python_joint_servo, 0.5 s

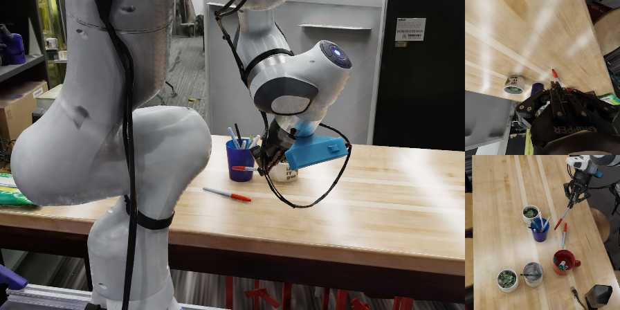R joints 38 -19 -71 -154 33 151 -103, 417 -157 100, 39 37 -84, -67 74 2, 7. Camera -527 -234 529, 91 14 -38, 16 -99 0
arm.servo_j([0.662, -0.333, -1.235, -2.680, 0.570, 2.644, -1.806])
arm.gripper.move(0.007)

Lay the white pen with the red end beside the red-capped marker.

arm.servo_j([1.159, -0.506, -1.884, -2.511, 0.561, 2.535, -2.139])
arm.gripper.move(0.000)
